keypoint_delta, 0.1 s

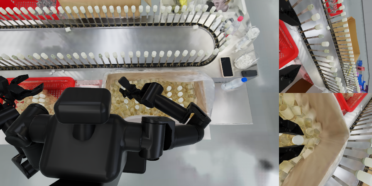R -110 1078 279, -45 80 41, 68 0 74, 28. L -595 910 287, 37 59 72, 89 0 -46, 103. Camera 1322, 0 98 22, 100 0 0

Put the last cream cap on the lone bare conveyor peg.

R500488500506500508493500494
